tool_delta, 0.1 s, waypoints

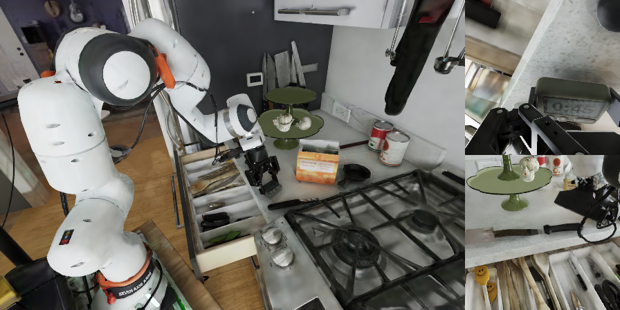R 78 574 614, 27 88 -39, 75 7 66, 72. Camera 592, -6 56 83, 100 10 0

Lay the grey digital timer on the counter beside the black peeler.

R500498500499500500460
